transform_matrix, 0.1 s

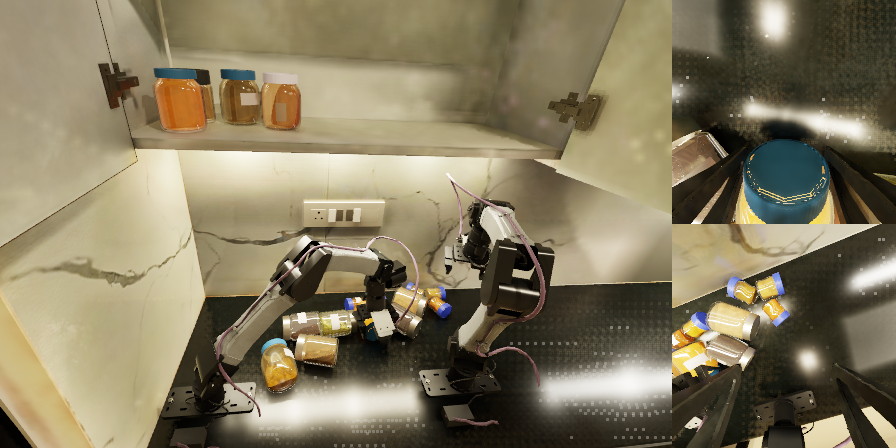R 220 -389 225, 23 -8 -97, -33 -94 0, 89. L 179 -130 40, -17 -9 -98, -16 98 -7, 76. Camera -455 107 758, 87 -13 -47, -11 -99 6
right matrix: 0.915 -0.333 0.228 0.220 -0.323 -0.943 -0.083 -0.389 0.243 0.002 -0.970 0.225; gripper: 0.089
left matrix: -0.972 -0.161 -0.171 0.179 -0.147 0.985 -0.093 -0.130 0.183 -0.065 -0.981 0.040; gripper: 0.076

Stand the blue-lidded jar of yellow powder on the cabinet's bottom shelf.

right matrix: 0.915 -0.332 0.229 0.221 -0.322 -0.943 -0.084 -0.389 0.244 0.003 -0.970 0.225; gripper: 0.090
left matrix: -0.976 -0.168 -0.139 0.179 -0.148 0.979 -0.144 -0.141 0.160 -0.120 -0.980 0.073; gripper: 0.035
